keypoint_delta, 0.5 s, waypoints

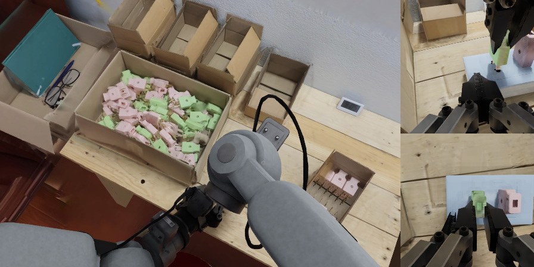R 106 776 262, 16 96 23, 82 0 -57, 12. L 69 802 263, 64 39 66, 72 0 -69, 0. Camera 837, 0 91 42, 100 0 0

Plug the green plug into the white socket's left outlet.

R500512499510500493491500507 L499501500499502499499502499
